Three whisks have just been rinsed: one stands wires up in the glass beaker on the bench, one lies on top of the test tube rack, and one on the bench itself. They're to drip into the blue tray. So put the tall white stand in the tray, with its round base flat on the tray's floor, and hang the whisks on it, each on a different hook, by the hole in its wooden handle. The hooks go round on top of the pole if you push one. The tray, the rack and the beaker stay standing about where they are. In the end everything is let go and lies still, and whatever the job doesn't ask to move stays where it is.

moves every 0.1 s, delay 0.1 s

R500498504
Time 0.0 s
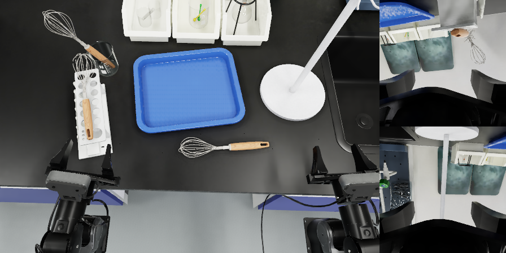C566 R587663308496503600400506496086 L439663310511503599401488511086

R500496508498500500500
R500489522497501499476
R500481534496501499476
R501469553501499499488
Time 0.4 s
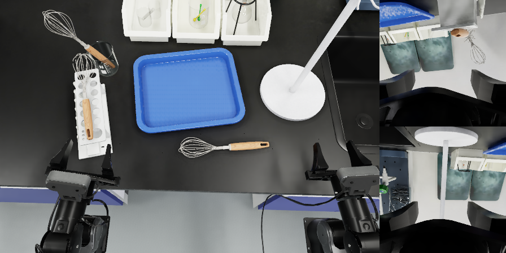C566 R587664312496510599400506496069 L439663310511503599401488511086

R502464564505497499500
R500470549506495501500
R498473552509486504500
R500476562510480506500
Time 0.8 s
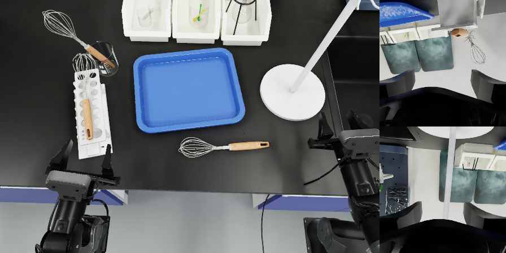C566 R589658329496511599400508495063 L439663310511503599401488511086

R499474568512477507500
R496473566512477507500
R496477548510486505500
R497481533507495503500
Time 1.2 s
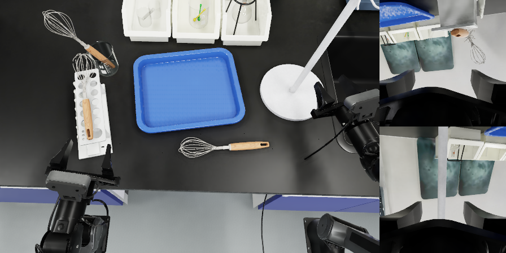C566 R588655352470504595405503470063 L439663310511503599401488511086

R499483516505500502500
R502483507505502501500
R505483502505503501500
R506483501505504501500
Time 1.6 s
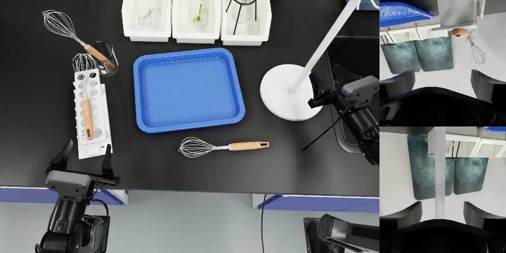C566 R586655357465502594406502465063 L439663310511503599401488511086

R506482500505503501500
R506482500505503502500
R505484500504503501500
R503488499503502501500
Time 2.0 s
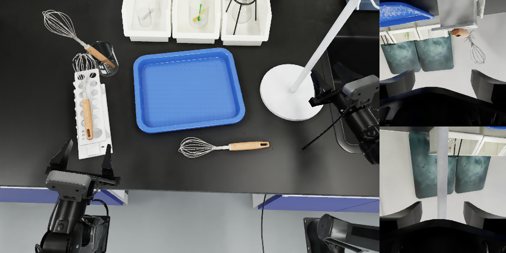C566 R587653358467501594406502467063 L439663310511503599401488511086

R502493499
R501497500
R500499500
hold
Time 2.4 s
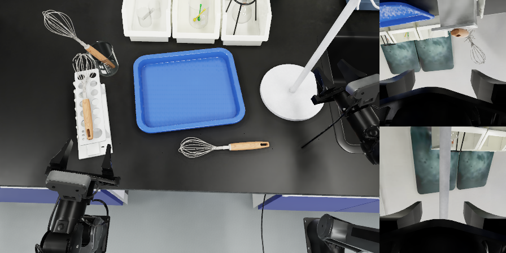C566 R587650358468498595405503468063 L439663310511503599401488511086

hold
hold
hold
hold
hold
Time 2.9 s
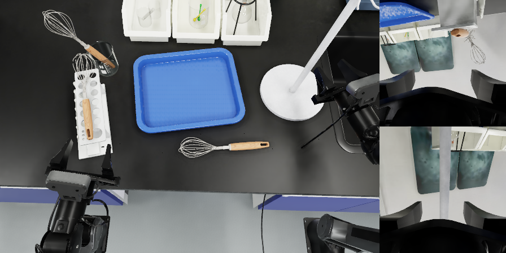C566 R588650358468498595405502468063 L439663310511503599401488511086

R498500505
R496500510
R494499521
R493501530
R493502530500500500500
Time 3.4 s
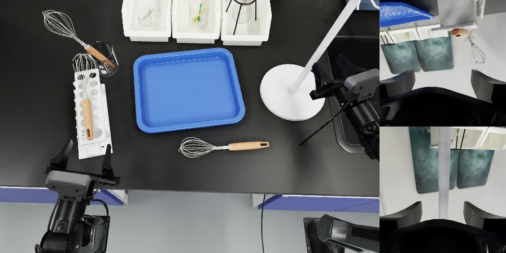C566 R586649362468498595405502468063 L439663310511503599401488511086

R493502526
R494501519
R496500514
R498500508
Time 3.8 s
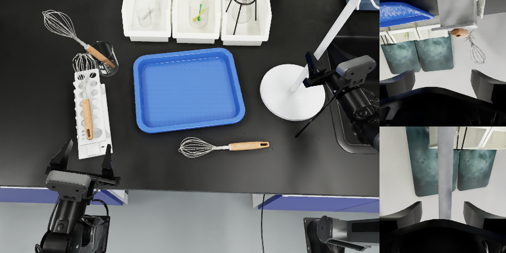C566 R583649370467498594406501467063 L439663310511503599401488511086

R499500504
R499500502501500499460
R500500501501500499460
R500500501501500499460
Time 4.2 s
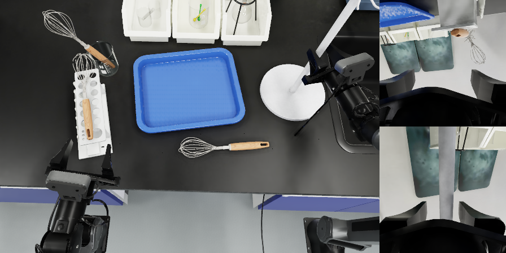C566 R583650371468498595405501468038 L439663310511503599401488511086

R499499500501500499471
R503499501501501500484
R503499501501501500483
R503499500501501500483
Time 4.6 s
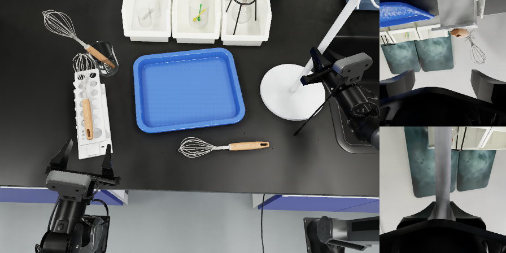C566 R582650371467498594406501467018 L439663310511503599401488511086

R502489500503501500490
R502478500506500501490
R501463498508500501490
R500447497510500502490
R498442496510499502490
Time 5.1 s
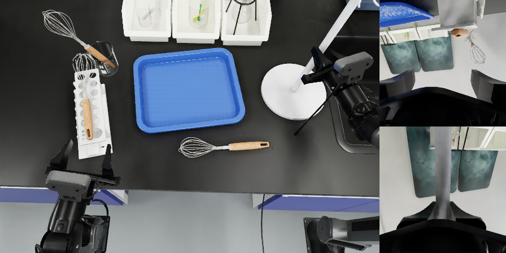C566 R584649372469499595405501469018 L439663310511503599401488511086

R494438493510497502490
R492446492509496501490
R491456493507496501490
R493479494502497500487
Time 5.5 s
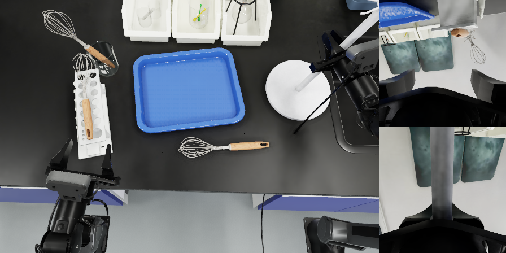C566 R584635372469493595405502469015 L439663310511503599401488511086

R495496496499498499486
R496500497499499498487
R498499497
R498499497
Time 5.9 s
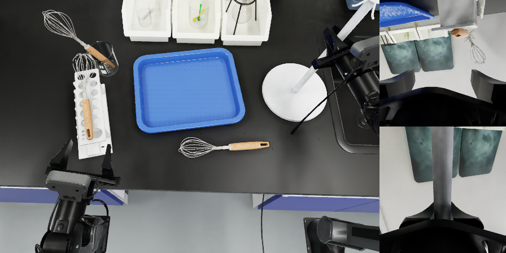C566 R583632372467492594405500467014 L439663310511503599401488511086

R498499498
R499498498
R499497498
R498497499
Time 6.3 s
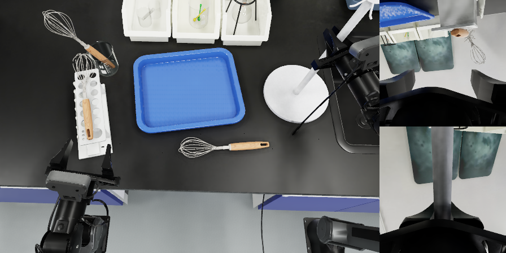C566 R583633372468493594405502468014 L439663310511503599401488511086

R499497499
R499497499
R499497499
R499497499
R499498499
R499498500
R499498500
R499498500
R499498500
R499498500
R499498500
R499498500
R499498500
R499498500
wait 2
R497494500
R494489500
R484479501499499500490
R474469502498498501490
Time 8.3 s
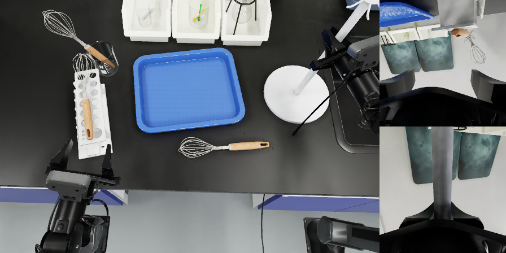C566 R582633371467495594406504467014 L439663310511503599401488511086

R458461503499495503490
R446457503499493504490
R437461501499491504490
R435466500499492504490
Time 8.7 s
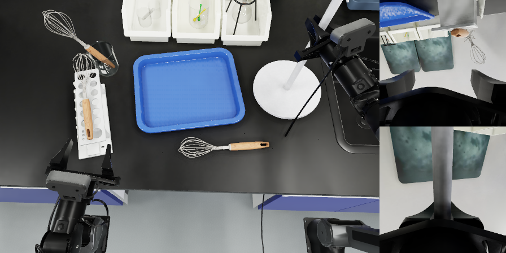C566 R567625373461498592408505461014 L439663310511503599401488511086

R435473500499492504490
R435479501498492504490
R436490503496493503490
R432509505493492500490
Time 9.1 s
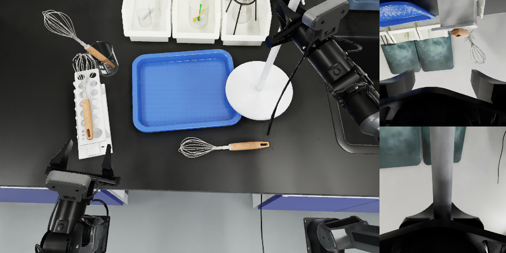C566 R543610372450490586414505450014 L439663310511503599401488511086

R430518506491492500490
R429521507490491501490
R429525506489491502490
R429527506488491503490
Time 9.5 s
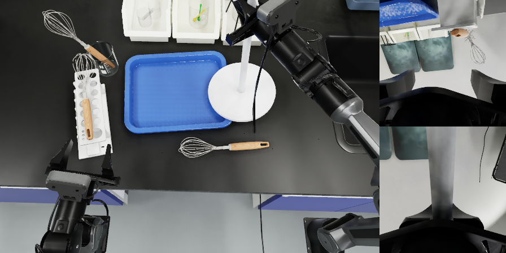C566 R520607372440489579420511441014 L439663310511503599401488511086

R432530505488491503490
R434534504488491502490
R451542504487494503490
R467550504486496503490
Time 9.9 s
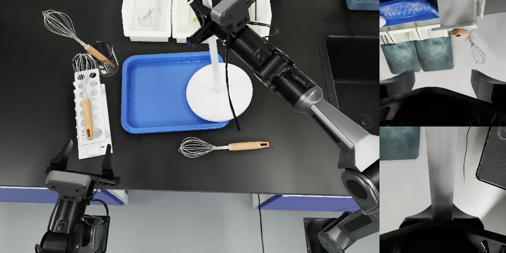C566 R498610372431488572428514432014 L439663310511503599401488511086

R483555506485499504490
R490562508484500503490
R491566508482500502490
R491572508481499500490
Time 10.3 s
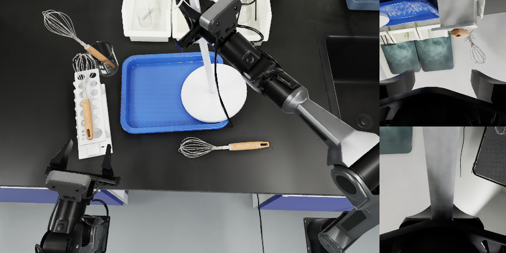C566 R494610371431481569428515432014 L439663310511503599401488511086

R490575509479499498490
R490579510478499496490
R490583511476500494490
R490586512475500492490
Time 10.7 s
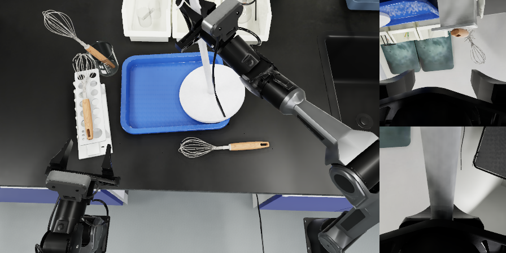C566 R494609371431475568428513432014 L439663310511503599401488511086

R490588513474500491490
R490590513473500490490
R490590513473500490540
R490590513473500490540
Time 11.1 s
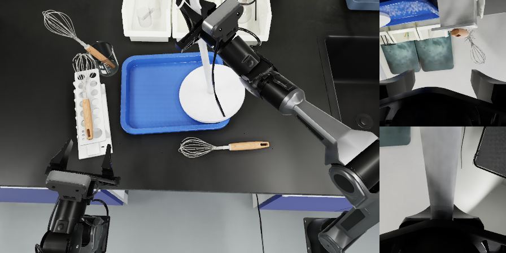C566 R494611371431475568428512432019 L439663310511503599401488511086

R492581512476501490539
R498540505487501494519
R501515500493500498506
R501509499496500499500
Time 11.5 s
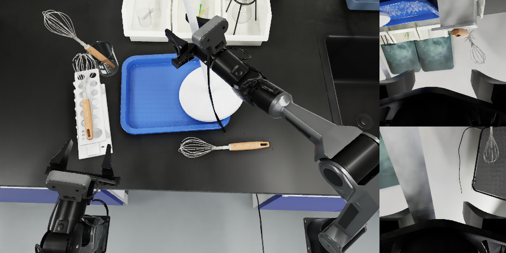C566 R491632374430495571428503430061 L439663310511503599401488511086

R500507499
R500505499
R500502499
hold
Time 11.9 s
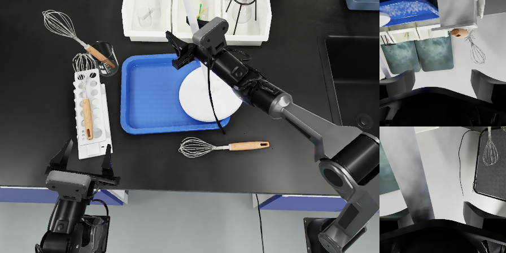C566 R491634374430498572428501430062 L439663310511503599401488511086

hold
hold
hold
R501500499
R503501498501499500500
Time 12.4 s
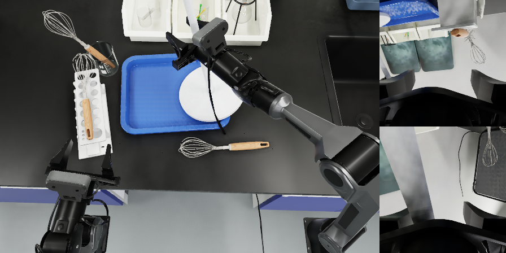C566 R491634374430498572428501430062 L439663310511503599401488511086

R505503498501497499500
R507504498501496500500
R510505498501495501500
R513506498501495501500
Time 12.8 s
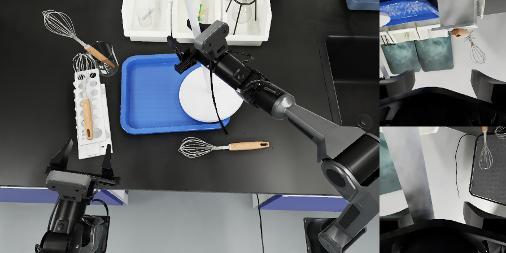C566 R492636372428499569431504428062 L439663310511503599401488511086

R518508496502494501500
R523510495502492500500
R526511494502490500500
R528510492503489501500
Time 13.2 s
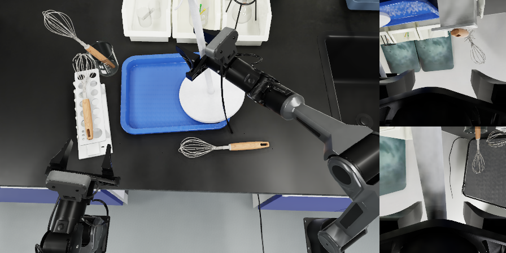C566 R498641370422500563437507422062 L439663310511503599401488511086

R525507492503490502500
R522505493502492502500
R514501497501496502500
R509498501499499503500
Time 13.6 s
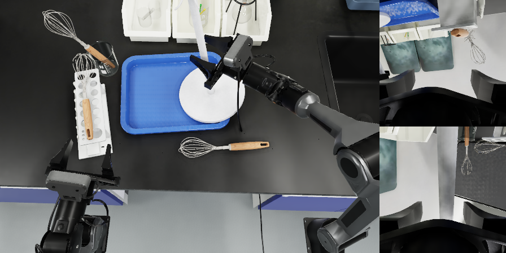C566 R504645366415499553448511416062 L439663310511503599401488511086

R506496504499501503500
R505496505498502504500
R506496506498503504500
R506496507498503504500
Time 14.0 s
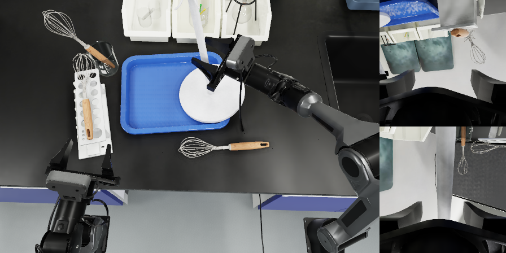C566 R505645365414499551450512414062 L439663310511503599401488511086

R505497506498503503500
R504497505498502502500
R502499503
R501500502
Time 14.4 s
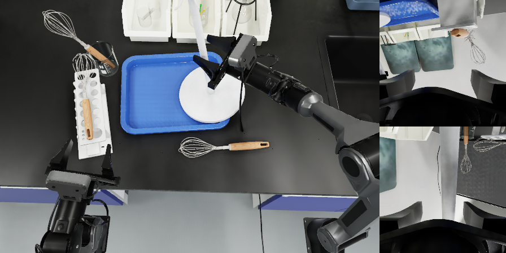C566 R506645366415497552448509415062 L439663310511503599401488511086

hold
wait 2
R498501498501500500500
R497501496502500499500
R496502496503499499500
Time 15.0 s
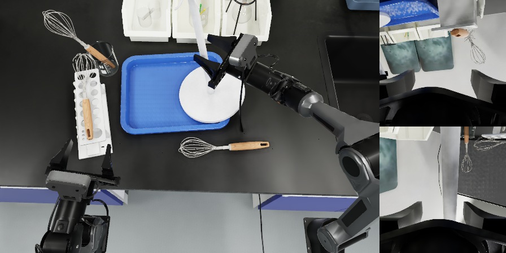C566 R506644367415497553447508416062 L439663310511503599401488511086

R495503495504498498500
R495502495503498498500
R495502495502498499500
R495503495501498499460
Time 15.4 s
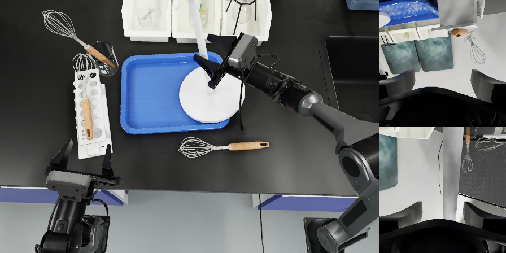C566 R506644367415497553447511416062 L439663310511503599401488511086

R496503495501498499460
R496503496501498499460
R498503497501499499471
R501502501500500499483
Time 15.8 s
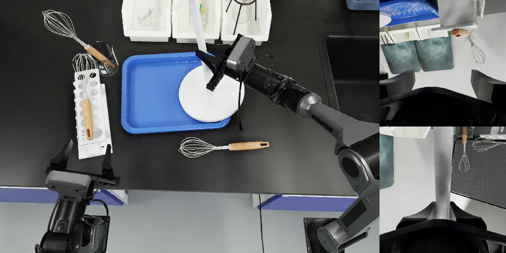C566 R505644365414496551449512415018 L439663310511503599401488511086

R501502501500500499483
R501502501500500500483
R501490499502500502490
R501479498504499504490
R501463496505499505490
R501447494507498507490
R501442494506499506490
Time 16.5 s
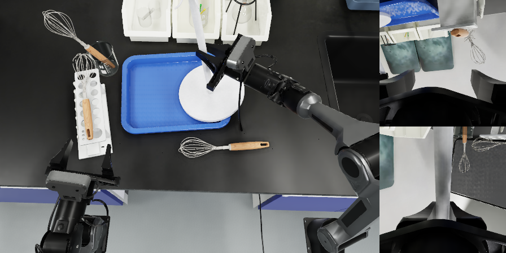C566 R505644365414497551449511415018 L439663310511503599401488511086

R502437493506499506490
R501442492506499505490
R501451493505499504490
R501459494505499505490
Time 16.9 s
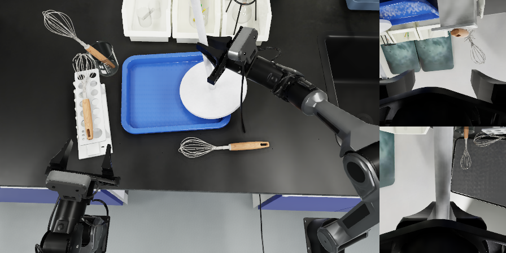C566 R505638366414499552448511415018 L439663310511503599401488511086

R501463494505499505490
R501463495506499506490
R501462495506499506490
R501461495507499506490
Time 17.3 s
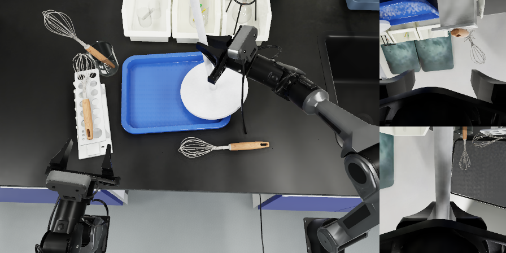C566 R505637366414500551449510415018 L439663310511503599401488511086

R501467495506499505490
R501478495504499504490
R500490497502499503490
hold
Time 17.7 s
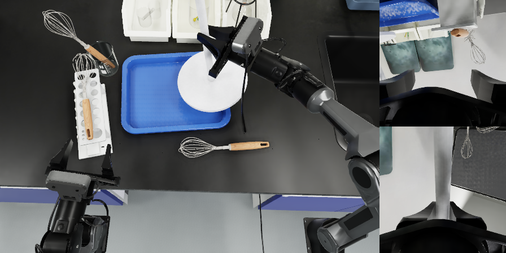C566 R505628365414493550449513415018 L439663310511503599401488511086

hold
R500502501
R500503501
R500503501
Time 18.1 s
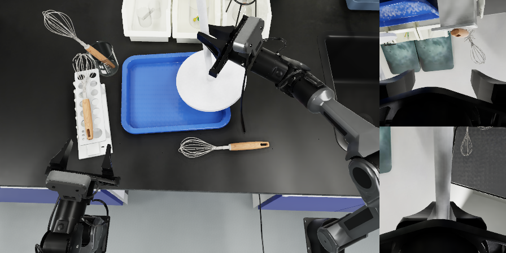C566 R505627364414492550449513415018 L439663310511503599401488511086

R500503501
R500503500
R500503501
R501502502499501501490
R503501502498501503490
R505501504498502508490
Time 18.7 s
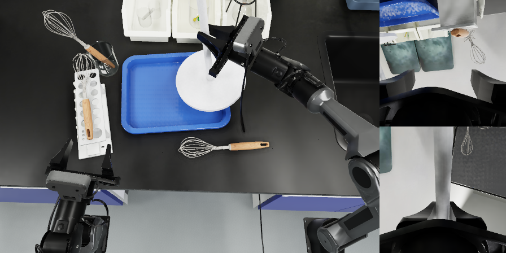C566 R505628365414492551449512415018 L439663310511503599401488511086

R505500506497503512490
R487503506498506511490
R468505503499508509490
R448510498500509505490
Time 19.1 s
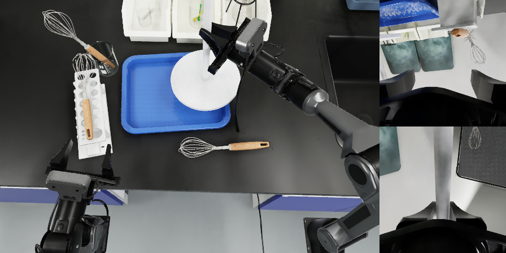C566 R505629368419484557442504419018 L439663310511503599401488511086

R438513496501509504490
R451515495502507502490
R467514494504504502490
R485510495506501502490
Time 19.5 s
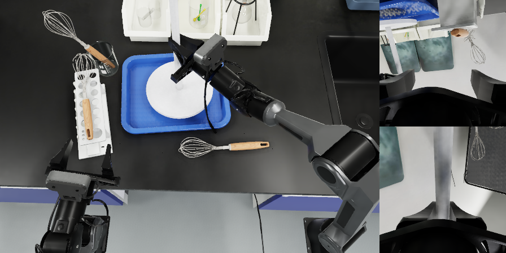C566 R488640369426487566433499426018 L439663310511503599401488511086

R493505495508499502490
R496497491509497503490
R495499489508496502490
R494500488507495502490
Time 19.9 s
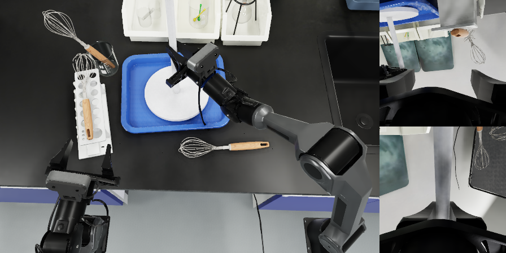C566 R487646370429485569430499429018 L439663310511503599401488511086

R494502488506495501490
R493504489504495499490
R493506489502495498490
R493507490501495497490
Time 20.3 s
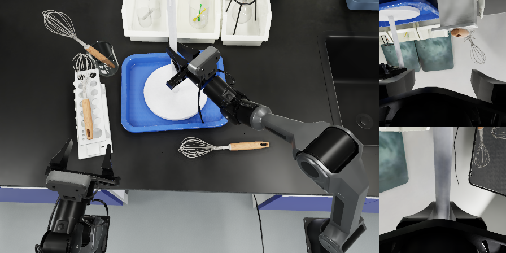C566 R487647370430482569430500429018 L439663310511503599401488511086

R493509490501495497490
R493509490501495497540
R493508490501495497540
R493509490501495497535
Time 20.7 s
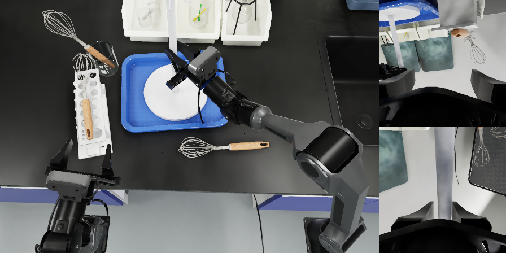C566 R487647370430481569430500429036 L439663310511503599401488511086

R493511491500496496516
R492512491500496495500
R492513491500495495500
R492512491500495495500
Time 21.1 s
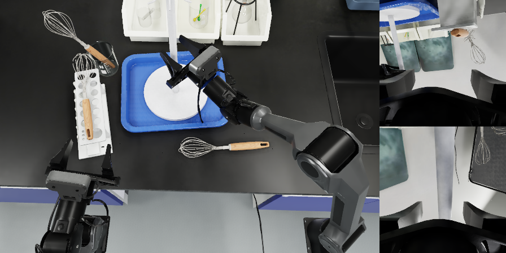C566 R487646370430480569430500429061 L439663310511503599401488511086

R493512492499496496500
R496509495499498497500
R498506498
R499503500
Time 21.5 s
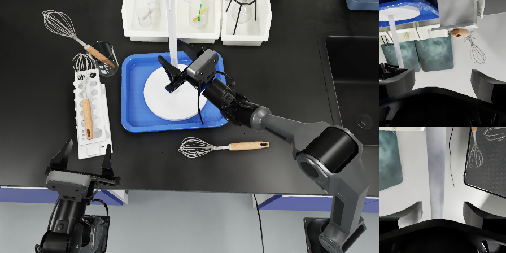C566 R485648368427482566433502426061 L439663310511503599401488511086

R500503501
R500502501
hold
hold
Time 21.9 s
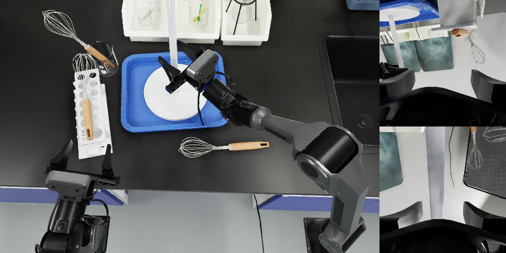C566 R485648368427483566433502426061 L439663310511503599401488511086

hold
hold
R504502496
R509503492
R520504483
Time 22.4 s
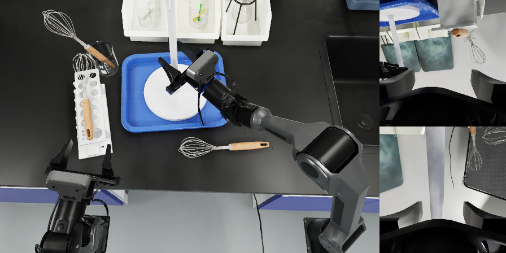C566 R486650367427485566433502426061 L439663310511503599401488511086

R528500476
R537501474499501500500
R543505476494503497500
R541513488483507491482
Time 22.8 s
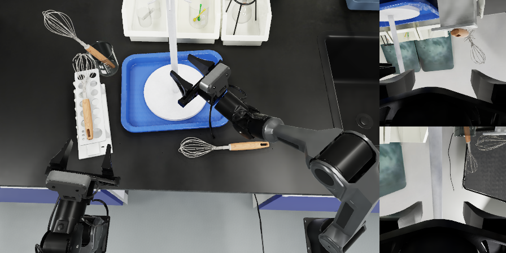C566 R495654359427488567433500426061 L439663310511503599401488511086

R537520499474509487482
R532528508466512483491
R531534512463514482500
R529535513463517481500
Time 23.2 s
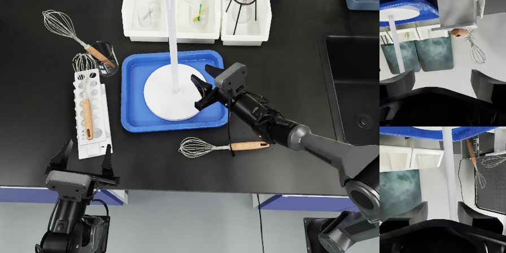C566 R506659357434518573425490435045 L439663310511503599401488511086

R529533514465518481500
R528533513466519480500
R529534512466522480500
R531541513466524479500
